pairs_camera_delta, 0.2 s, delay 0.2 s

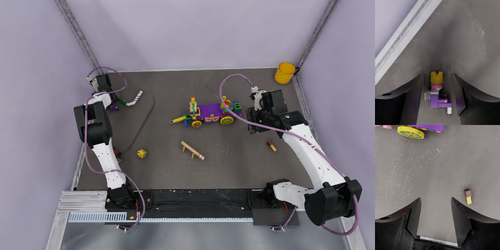R 285 3 885, -11 -7 99, 97 -24 9, 48. L -434 -120 1157, -44 -9 90, 76 -57 31, 46. Camera 954, -4 -49 -87

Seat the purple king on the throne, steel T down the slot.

R: position x=+0 y=+0 z=+0 rotation rx=-0.1 ry=+0.0 rz=+0.0 grip=+1 | L: position x=+0 y=+1 z=+0 rotation rx=-0.2 ry=+0.1 rz=+0.0 grip=-46
